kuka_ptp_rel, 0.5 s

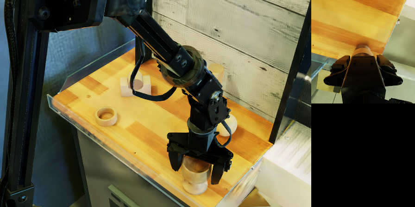R joints -4 18 35 3 34 -26, 276 -20 45, 2 0 -100, 33 -95 1, 56. Camera -54 -248 547, 53 51 -68, 69 -72 0

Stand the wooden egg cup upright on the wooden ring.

PTP_REL {A1 0.40, A2 -0.24, A3 0.42, A4 -1.10, A5 -0.85, A6 0.76}
GRIP(4.0)
